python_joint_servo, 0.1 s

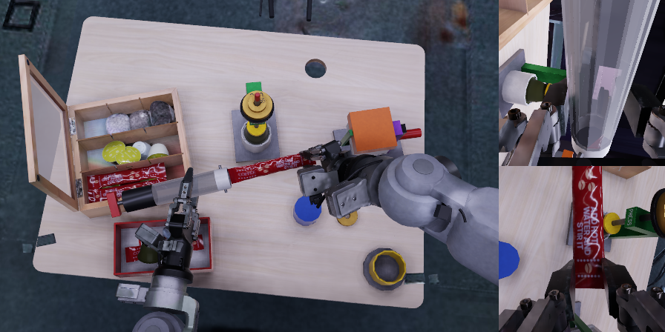R joints 30 31 -76 115 12 -20 -36, 480 -78 191, 36 44 -82, 76 37 53, 25. L joints 90 -72 -5 -116 -103 -27 6, 437 125 162, 99 -5 -9, 10 14 99, 40. Camera 169 -5 1165, 29 3 -96, 9 -100 0
right.servo_j([0.526, 0.550, -1.335, 2.004, 0.207, -0.344, -0.620])
right.gripper.move(0.025)
left.servo_j([1.563, -1.258, -0.084, -2.029, -1.800, -0.470, 0.110])
left.gripper.move(0.040)

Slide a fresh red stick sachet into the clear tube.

right.servo_j([0.522, 0.569, -1.333, 2.007, 0.213, -0.361, -0.614])
right.gripper.move(0.000)
left.gripper.move(0.000)
